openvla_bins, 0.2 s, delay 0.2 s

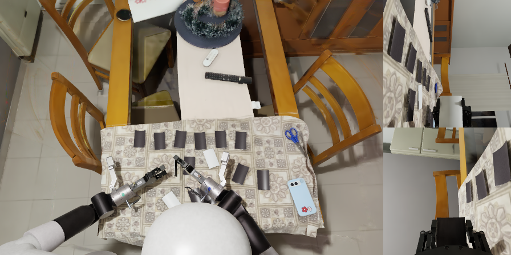R -50 131 1171, -74 -57 35, 14 37 92, 48. L -115 170 1158, 85 -48 21, 1 -39 -92, 69. Camera 1243, 0 -38 -92

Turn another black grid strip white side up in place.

127 128 129 127 120 131 155 136 126 129 128 128 128 255
